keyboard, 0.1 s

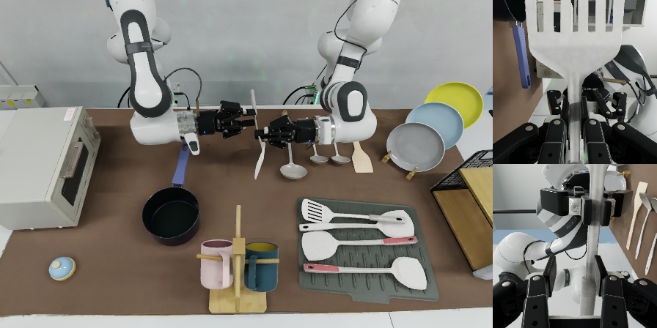R 31 634 620, 98 0 18, 0 100 1, 42. L 53 653 570, -100 3 -9, -2 -100 -3, 13. Camera 883, 2 82 58, 100 -2 0

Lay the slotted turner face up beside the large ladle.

R> d2 x1 L> x13
